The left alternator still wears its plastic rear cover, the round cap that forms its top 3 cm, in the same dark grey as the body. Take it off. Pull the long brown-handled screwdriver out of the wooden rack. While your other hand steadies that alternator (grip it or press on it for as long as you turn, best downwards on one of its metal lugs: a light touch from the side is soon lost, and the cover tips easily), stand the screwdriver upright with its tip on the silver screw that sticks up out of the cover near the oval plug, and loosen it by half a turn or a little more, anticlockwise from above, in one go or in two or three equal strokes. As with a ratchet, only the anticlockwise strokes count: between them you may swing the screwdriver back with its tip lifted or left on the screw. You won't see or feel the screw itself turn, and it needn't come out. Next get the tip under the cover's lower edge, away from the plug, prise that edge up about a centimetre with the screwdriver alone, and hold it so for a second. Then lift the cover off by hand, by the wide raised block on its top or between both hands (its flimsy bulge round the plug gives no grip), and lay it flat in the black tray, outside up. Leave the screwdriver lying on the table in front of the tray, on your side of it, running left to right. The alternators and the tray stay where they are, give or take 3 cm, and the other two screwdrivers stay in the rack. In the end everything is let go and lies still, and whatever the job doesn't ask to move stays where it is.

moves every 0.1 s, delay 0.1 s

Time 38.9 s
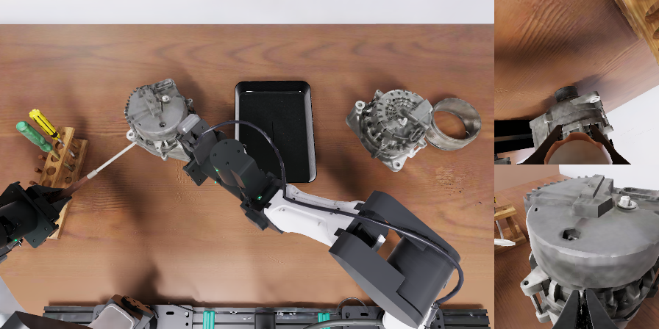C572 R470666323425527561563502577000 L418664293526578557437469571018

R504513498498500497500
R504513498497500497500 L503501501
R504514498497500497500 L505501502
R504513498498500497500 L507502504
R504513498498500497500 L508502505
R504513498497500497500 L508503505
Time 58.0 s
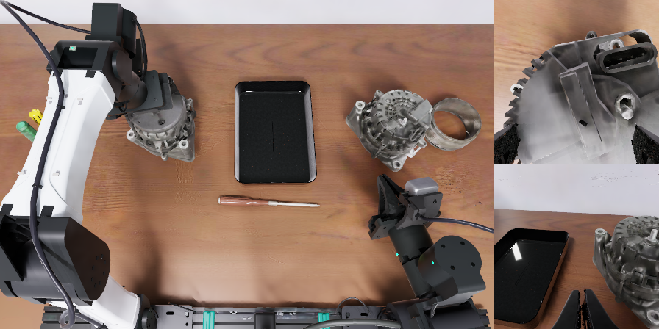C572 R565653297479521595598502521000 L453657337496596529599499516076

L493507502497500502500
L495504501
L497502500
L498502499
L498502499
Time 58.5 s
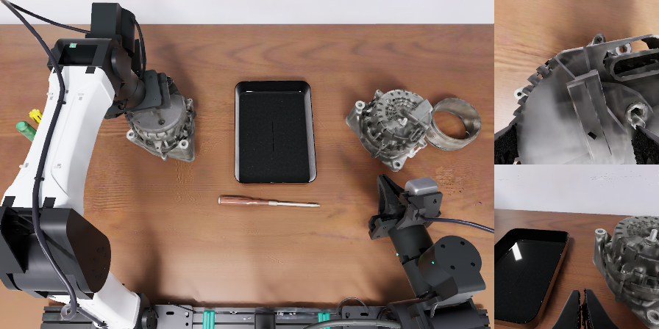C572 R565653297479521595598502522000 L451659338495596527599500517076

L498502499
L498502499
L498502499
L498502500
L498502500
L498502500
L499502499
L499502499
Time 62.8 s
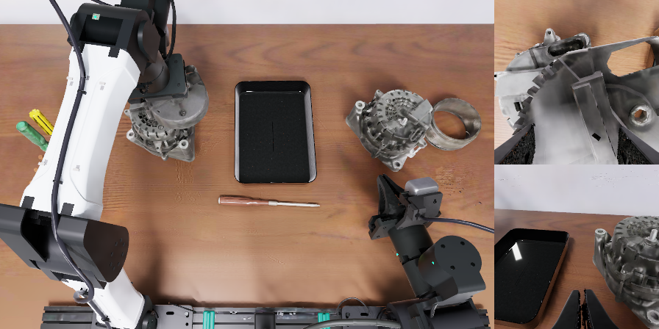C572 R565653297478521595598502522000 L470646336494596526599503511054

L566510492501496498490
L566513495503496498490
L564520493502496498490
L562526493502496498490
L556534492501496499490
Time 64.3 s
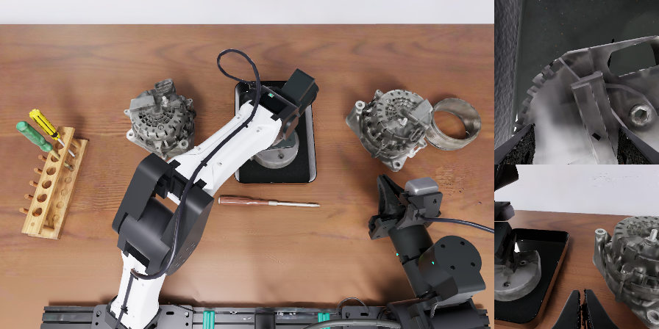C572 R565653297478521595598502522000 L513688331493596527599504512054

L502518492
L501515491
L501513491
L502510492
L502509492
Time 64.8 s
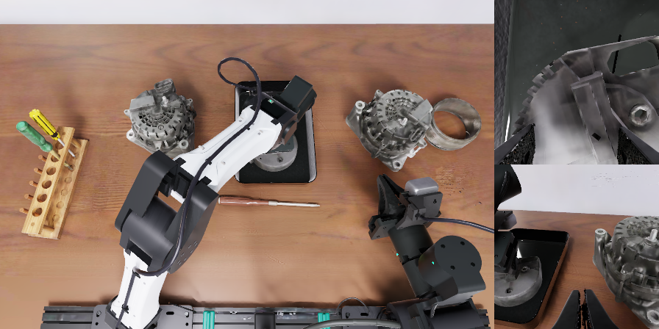C572 R565653297478521595598502522000 L513691331493596527599504512054

L501505496
L499501500500499500490
hold
L501501499
L502501498
L502501498
L502501498
L501501498
L502501498
L501501499
L501501499
L501501499
L501501499
L501501499
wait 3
L500501499500500500516
L500501500500500500516
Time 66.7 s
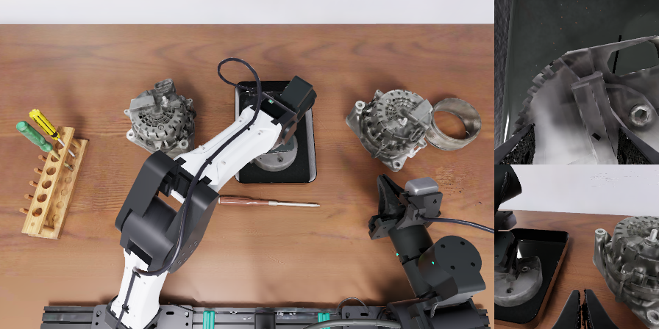C572 R565653297478521595598502522000 L513692331493596527599503512055

L499501499500500500513
L500501499
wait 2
L503492498501501499500
L506482496
L506468496502501498500
L508453499504501496500
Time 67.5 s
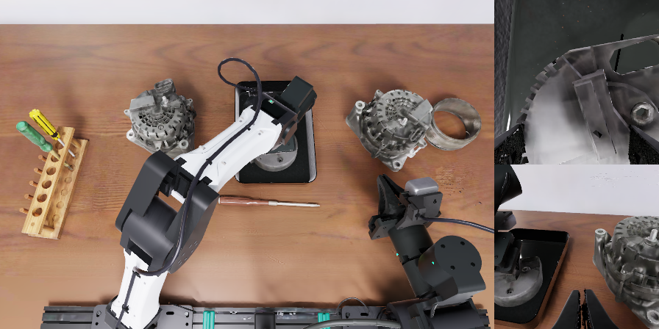C572 R565653297478521595598502522000 L512691329491597524599506512068

L508440498506500495500
L507431493507500494500
L508432490508501493500
L507440489507501494500
L505454491505500495500
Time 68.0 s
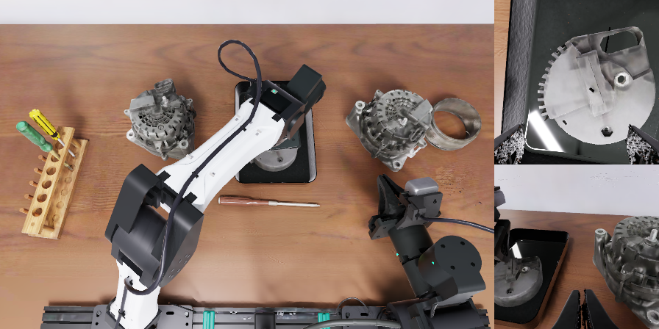C572 R565653297478521595598502522000 L513675326493596526599504512068

L504463493505500496500
L503471496504500496500
L503474497504500496500
L501483501503500497500
L498492503501500499500
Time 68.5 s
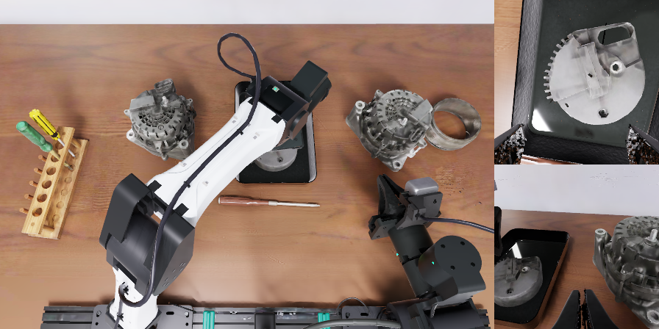C572 R565653297478521595598502522000 L513671324492596526599504513068

L498492503
L499492502
L500492501
L500492501
L500492501
L500492501
L500492501
L500492501
L500492502
L500492501
L500492501
L500493501
L500493501
L500493501
L500493501
L500493501
L500493501
L500494501
L499494501
L499495501
L499495501
L499495501
L499495501
L499495501
L500495501
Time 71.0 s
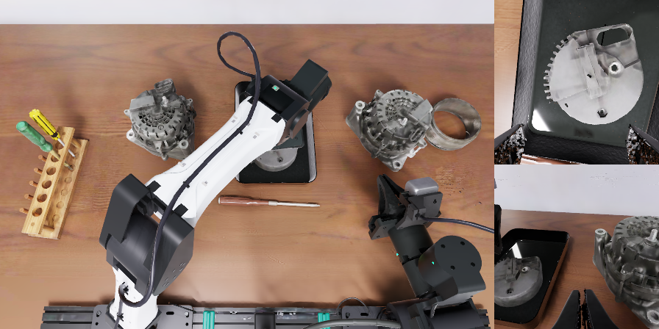C572 R565653297478521595598502522000 L513671324493596526599504513068

L500495500
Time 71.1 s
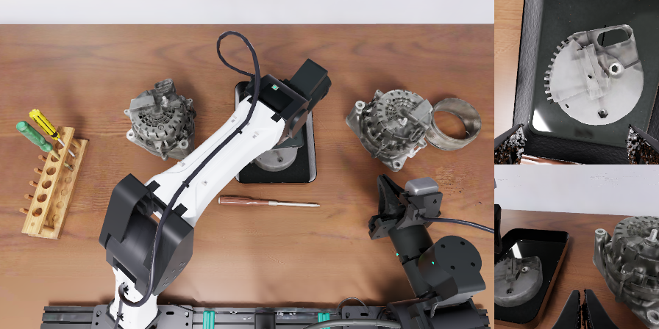C572 R565653297478521595598502522000 L513671324493596526599504513068

done
